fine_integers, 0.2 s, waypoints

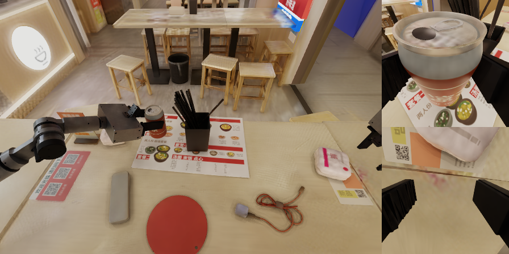R 689 -562 85, 0 0 -100, 99 11 0, 72. L 793 152 143, 55 -71 -43, -79 -62 0, 66. Base. Camera 338 -1 579, 69 4 -72, 3 -100 -2
68917,-56151,8537,-20964,-23360,-33,7200,79313,15177,14327,20864,-10162,13151,6570,0,0,0

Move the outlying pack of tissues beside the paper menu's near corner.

68892,-56131,8524,-21022,-23190,-14,7200,79356,15104,14344,20873,-10046,13188,5569,916,359,9
